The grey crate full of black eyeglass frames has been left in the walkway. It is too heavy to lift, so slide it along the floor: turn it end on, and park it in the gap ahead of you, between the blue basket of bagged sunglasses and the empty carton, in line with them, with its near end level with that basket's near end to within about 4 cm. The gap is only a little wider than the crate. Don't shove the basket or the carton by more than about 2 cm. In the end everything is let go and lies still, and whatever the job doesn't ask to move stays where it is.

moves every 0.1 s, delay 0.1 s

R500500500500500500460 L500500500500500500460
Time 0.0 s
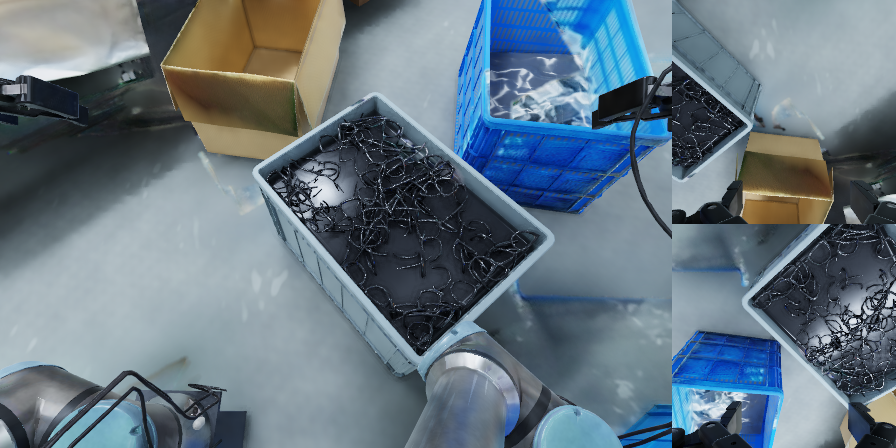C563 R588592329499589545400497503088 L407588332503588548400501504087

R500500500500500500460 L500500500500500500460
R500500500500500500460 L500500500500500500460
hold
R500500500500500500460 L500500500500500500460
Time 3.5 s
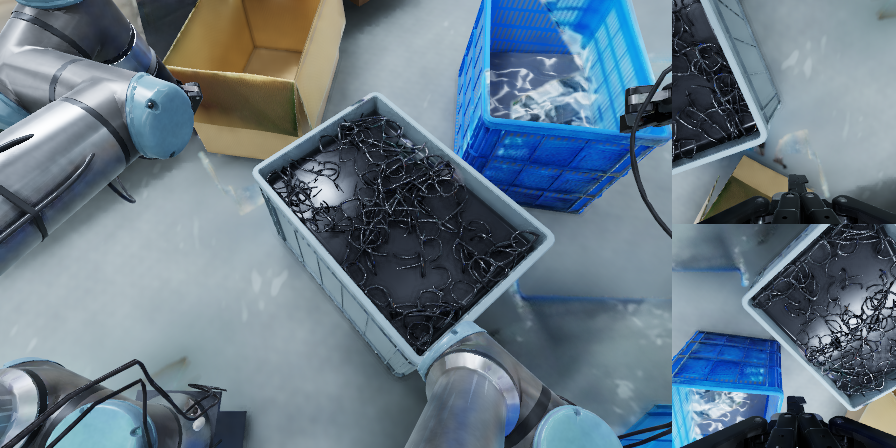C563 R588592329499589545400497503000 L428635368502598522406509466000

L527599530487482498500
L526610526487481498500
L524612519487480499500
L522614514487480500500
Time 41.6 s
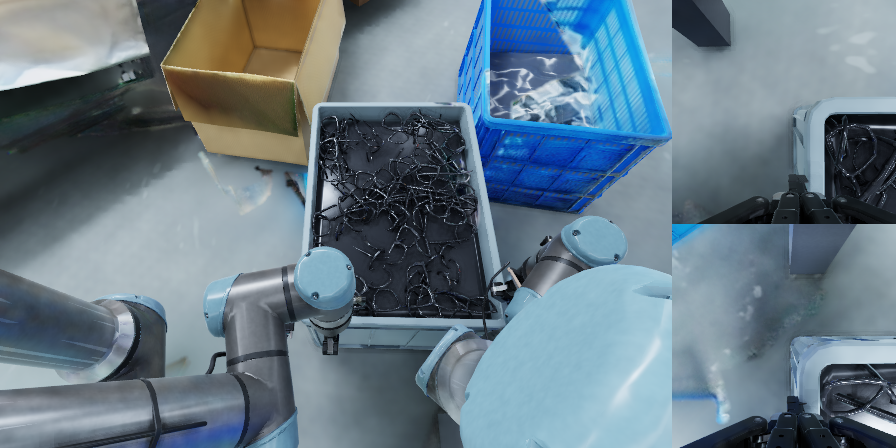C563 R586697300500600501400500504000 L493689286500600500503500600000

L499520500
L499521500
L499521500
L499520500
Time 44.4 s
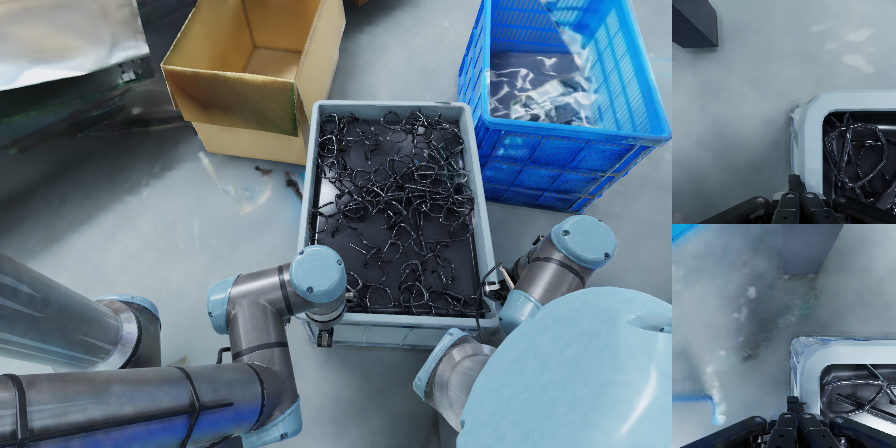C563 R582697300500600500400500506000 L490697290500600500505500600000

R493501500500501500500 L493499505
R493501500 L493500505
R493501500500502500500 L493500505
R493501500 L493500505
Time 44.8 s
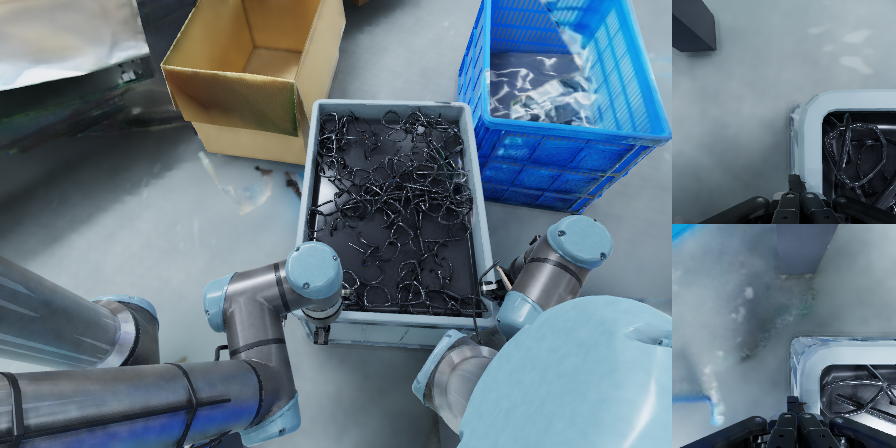C563 R581697300500600500400500507000 L488697291500600499506501600000

R493500500 L493500505501501500500
R493500500 L494500505
R493500500 L494500505
R493500501500501501500 L494500505500501500500
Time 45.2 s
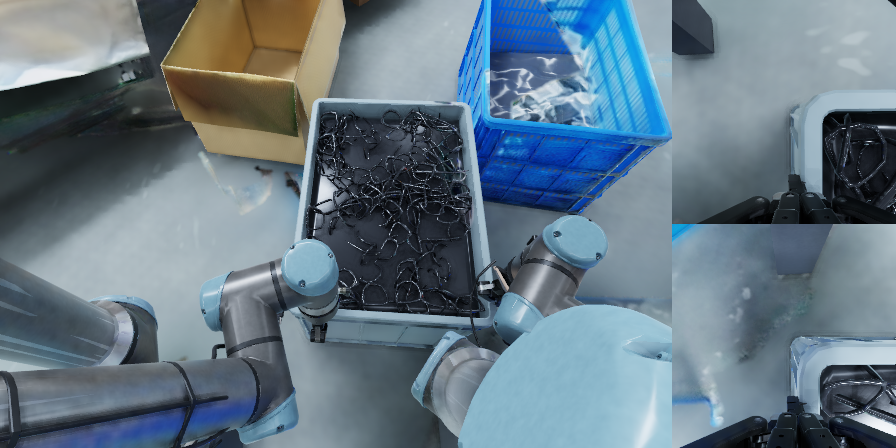C563 R579697300501600500400501508000 L487697292500600500507500600000

R493501501 L493500505
R493501501 L493499505500502500500
R493501501500501500500 L493500505
R493501501 L493500505
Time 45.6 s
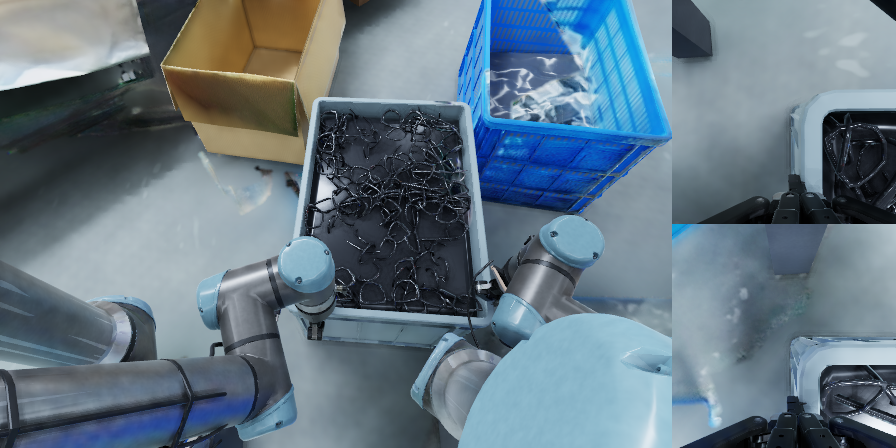C563 R578697300500600501400500509000 L485697293500600499508501600000

R493500501500502500500 L493500505
R493500500 L494500505
R493500500 L494500505501501500500
R493500500 L494500505
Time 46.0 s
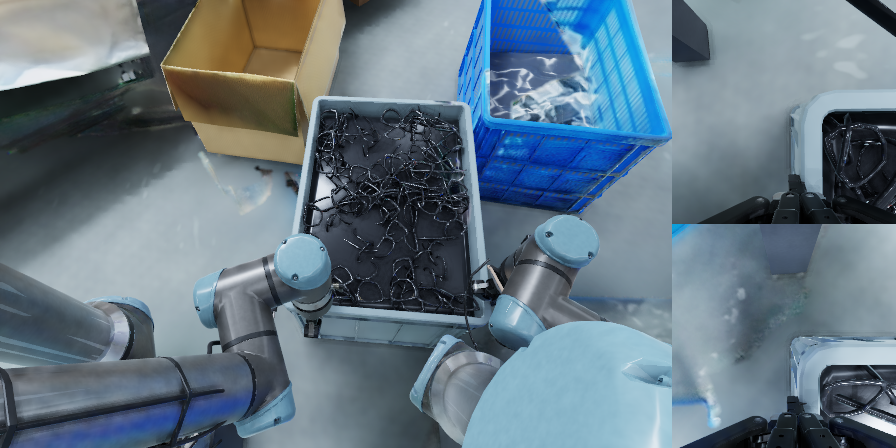C563 R577697300501600501401501510000 L484697294500600499509501600000

R493501500 L494499505
R493501501499501501500 L493499505501501500500
R493501501 L493499505
R493501501 L493499505500502500500
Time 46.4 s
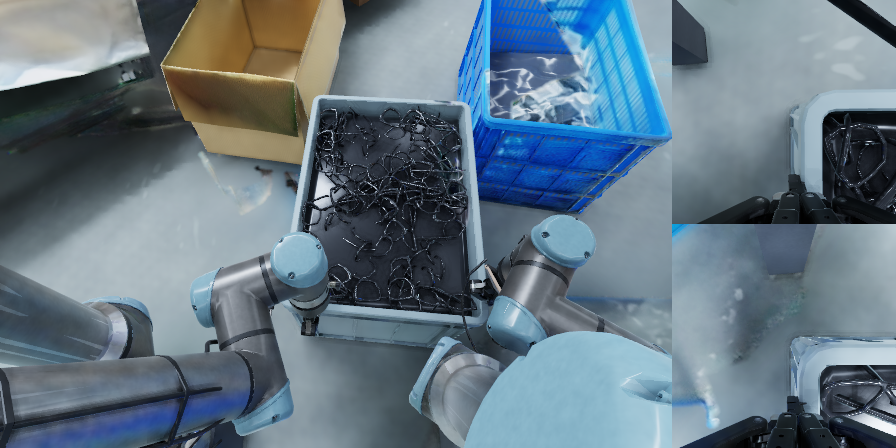C563 R575697300500600500401500511000 L482697295500600500510500599000

R493500501 L494500505
R493500501500501500500 L494500505
R493500501 L494500505
R493500501 L494500505
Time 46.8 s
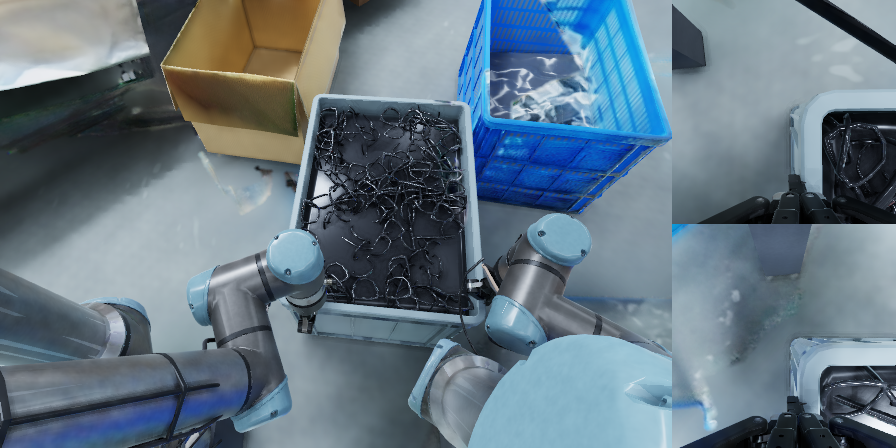C563 R574697301500600500401500512000 L481697296499600500511500599000

R493500501500501500500 L494500505500501500500
R493500501 L494500505
R493501501500502501500 L494500505
R493501501 L494500505501501500500
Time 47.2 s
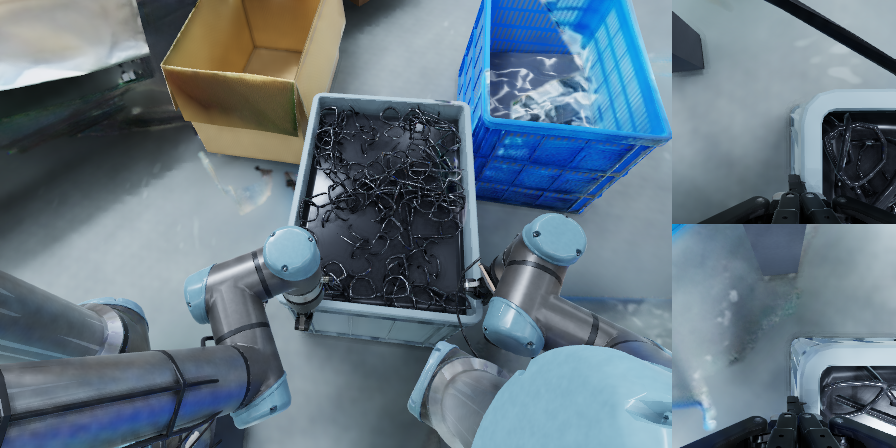C563 R572697301501600500401501513000 L480697298499600499512501599000

R493501501 L494500505
R493500501 L493500505501502500500
R493500501 L493500505
R493500501500501500500 L493499505
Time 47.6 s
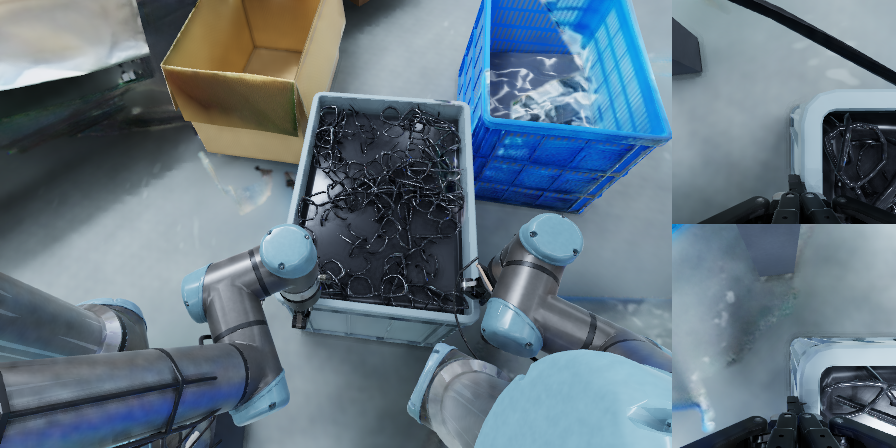C563 R571697301500600500401500514000 L478697299499600500513500599000

R493500501 L494499505
R493500502 L494499505
R494500502 L494500505500501499500
R494500502500501500500 L494500505
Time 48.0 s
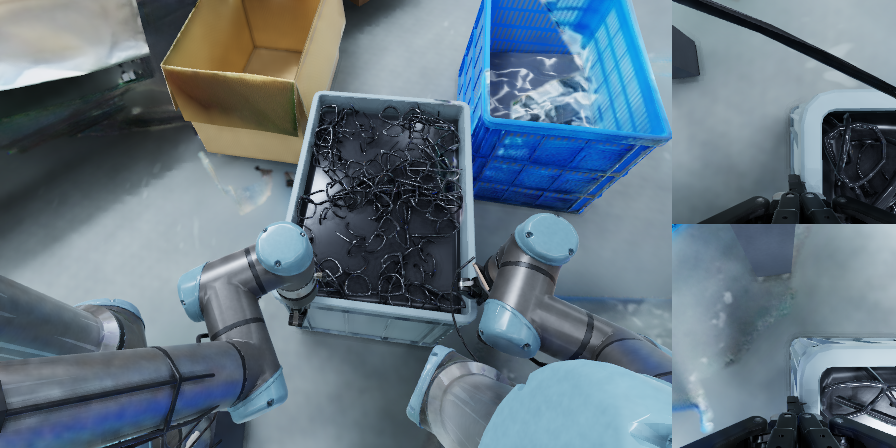C563 R570697301500600500401500515000 L477697300499600500514500599000

R494500502 L494500505
R494500502 L494500505500502500500
R493500502500502500500 L494500505
R494500502 L494500505
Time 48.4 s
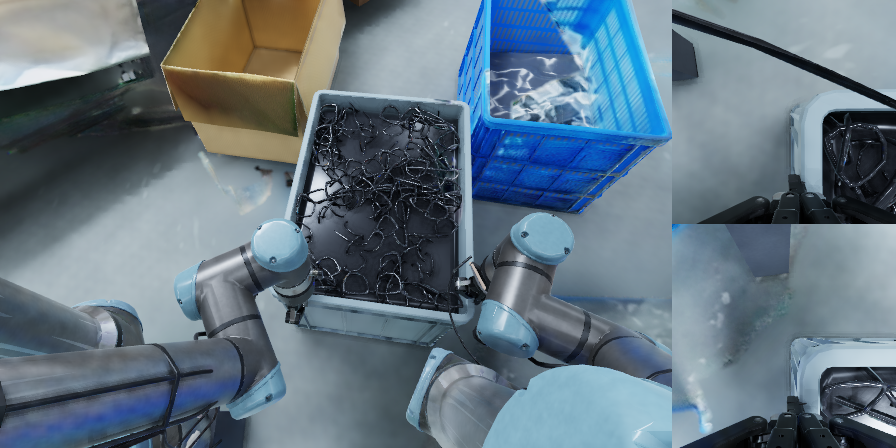C563 R568697301501600500401501515000 L475697301500600500515500599000

R495500502 L496500504
R495500502 L496499504
R495500501 L497499504
R495500501 L497499504
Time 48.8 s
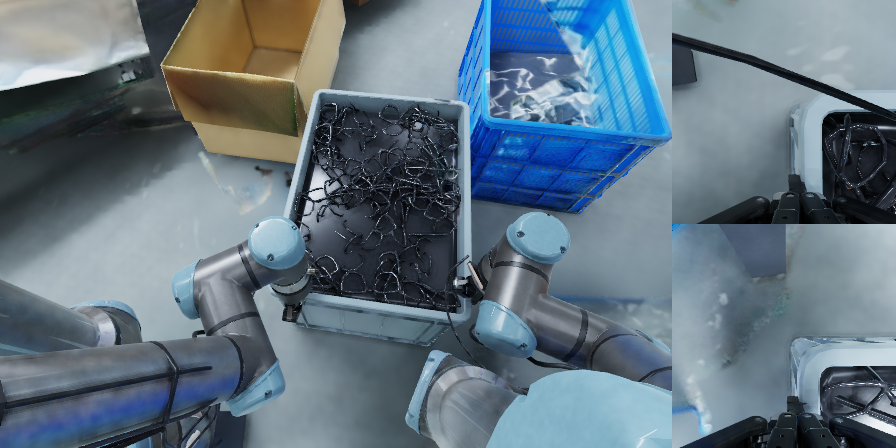C563 R567697301501600500401501517000 L474697302499600499516501599000

R495500501 L497499504
R496500501 L498499504501501499500
R496500501500501501500 L498499504
R496500501 L498499503
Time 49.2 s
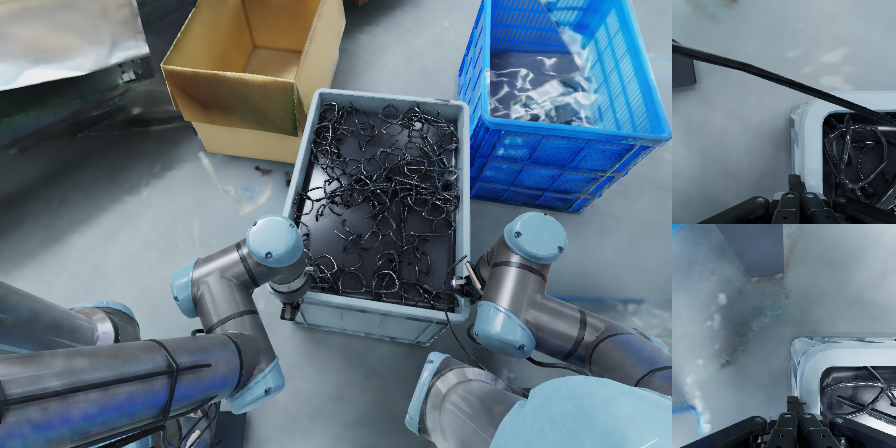C563 R567697302501600500401501517000 L473697302499600499516501599000

R496500501 L498499503
R496500501 L498499503
R496500502 L497499504
R496501502 L498500503
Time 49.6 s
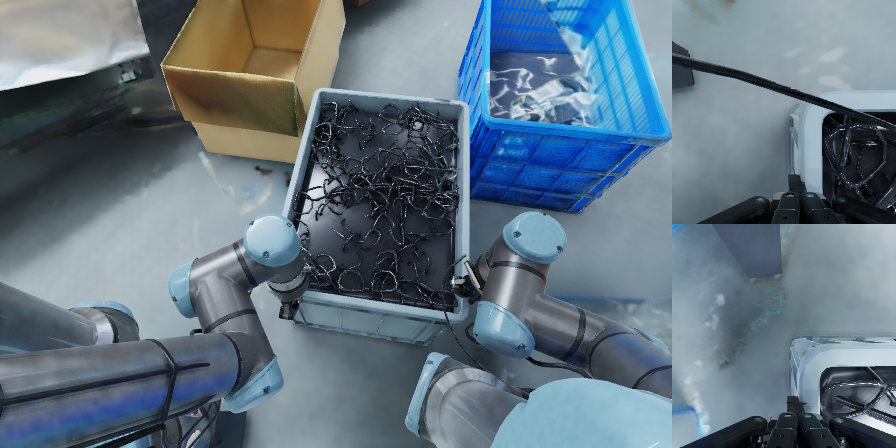C563 R566697302500600500402500518000 L473697303500600500517500599000

R496501502 L497500504500501500500
R496500502 L497500503
R496500501 L497500503
R496500501 L498500503
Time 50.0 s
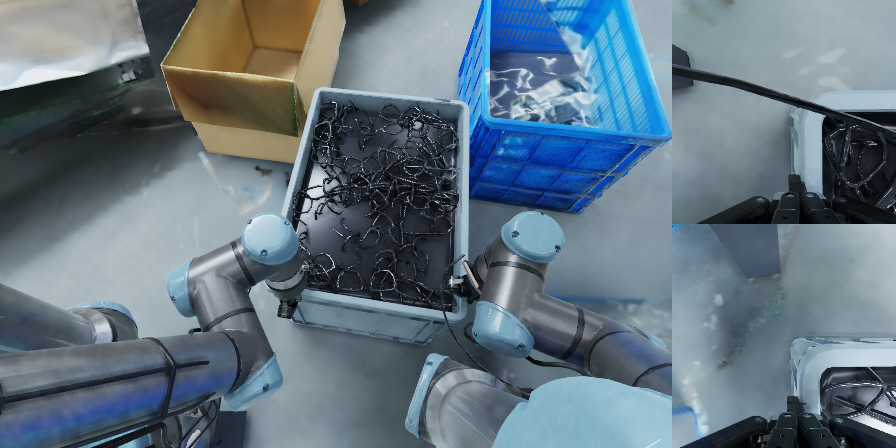C563 R565697302500600500402500518000 L472697303500600500517500598000

R497500501 L499499502
R498500501 L499499502
R498500501
hold
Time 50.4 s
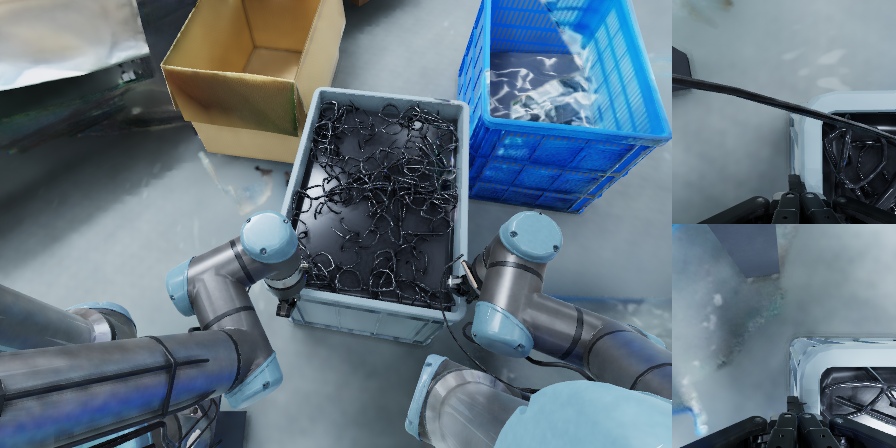C563 R565697302500600500402500518000 L471697304500600499518501598000

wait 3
R501500501
R503499500
R504493500
R506487500
R505487500
R503483501500495500500
R501481501500489500500
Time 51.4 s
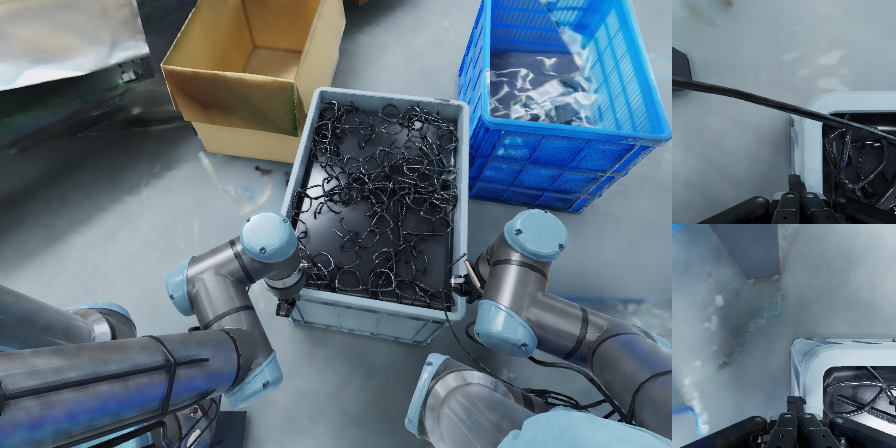C563 R566695301500600500402500518000 L471697304500600499518501598000

R499479501500485500500
R495481500500479500500
R490483499500474500500
R485487498500471500500
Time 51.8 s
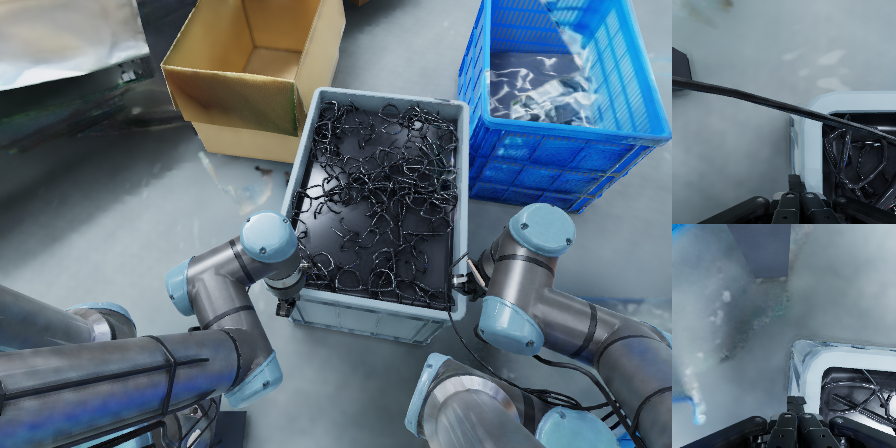C563 R565690301500600500400500504000 L471697304500600499518501598000

R481490497500469500500
R484493498500475500500
R483495497500476500500
R482496497501476500500
